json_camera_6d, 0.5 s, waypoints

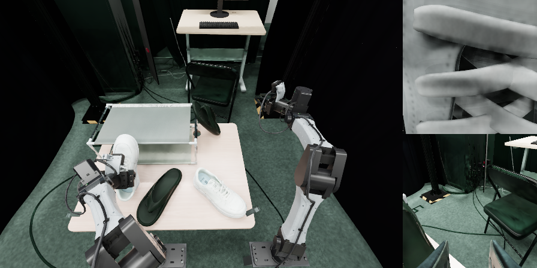R 279 -174 823, -66 -48 59, 75 -52 42, 35. L -328 173 732, 0 -2 100, 100 -4 0, 83. Camera 816, 0 -63 -78
{"right": {"position": [0.279, -0.174, 0.823], "rotation": [-0.103, -0.713, -0.694, 0.747, -0.516, 0.419], "gripper": 0.035}, "left": {"position": [-0.328, 0.173, 0.732], "rotation": [-0.036, -0.999, -0.018, 0.999, -0.036, 0.003], "gripper": 0.083}}

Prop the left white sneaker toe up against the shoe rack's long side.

{"right": {"position": [0.279, -0.174, 0.823], "rotation": [-0.104, -0.712, -0.694, 0.748, -0.516, 0.418], "gripper": 0.034}, "left": {"position": [-0.326, 0.188, 0.745], "rotation": [-0.048, -0.999, 0.015, 0.999, -0.048, -0.008], "gripper": 0.098}}
